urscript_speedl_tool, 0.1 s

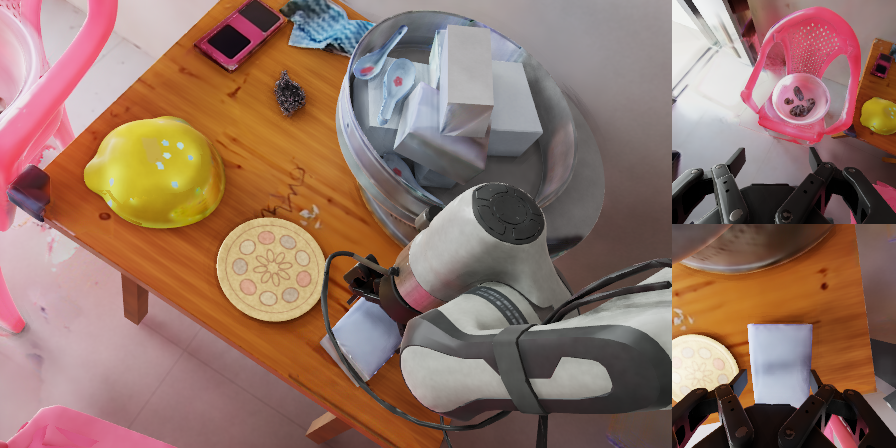R 279 790 259, 0 100 0, 72 0 -69, 88. L -524 475 366, 2 90 44, 100 0 -6, 88. Camera 851, 24 86 44, 96 -27 0

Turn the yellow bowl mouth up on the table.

speedl(in_tool([0.002, 0.004, -0.188, -0.03, 0.02, 0.01]), a=5) # right
rq_move(117) # right
speedl(in_tool([0.000, 0.000, 0.000, 0.00, 0.00, 0.00]), a=5) # left
rq_move(0) # left
